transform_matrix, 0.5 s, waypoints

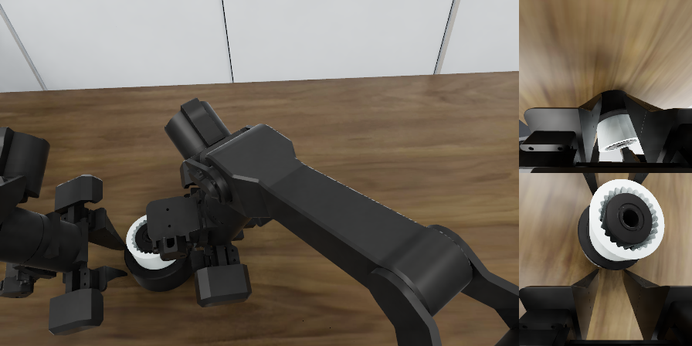R 352 64 28, 15 42 -90, 96 18 24, 34. L 333 174 32, 27 -36 -90, 96 15 23, 34. Camera 61 -51 534, 63 5 -77, 0 -100 -7
right matrix: -0.257 0.955 0.146 0.352 0.891 0.176 0.418 0.064 0.373 0.237 -0.897 0.028; gripper: 0.034
left matrix: -0.056 0.962 0.266 0.333 0.922 0.152 -0.355 0.174 -0.382 0.226 -0.896 0.032; gripper: 0.034

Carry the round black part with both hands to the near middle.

right matrix: -0.254 0.957 0.142 0.352 0.891 0.174 0.420 0.070 0.377 0.233 -0.896 0.028
left matrix: -0.055 0.961 0.271 0.335 0.922 0.154 -0.355 0.169 -0.383 0.230 -0.894 0.032; gripper: 0.035
